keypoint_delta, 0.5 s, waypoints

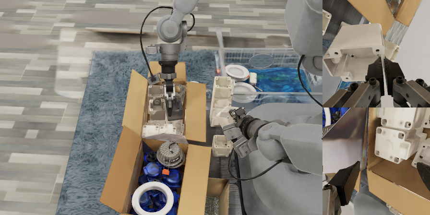R 21 972 872, 2 82 -57, -5 57 82, 76. L 229 900 806, -18 51 84, -48 -79 38, 3. Camera 1160, -1 74 68, 100 1 0

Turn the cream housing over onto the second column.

R457531450480554550502506565 L511509532494551463500535467
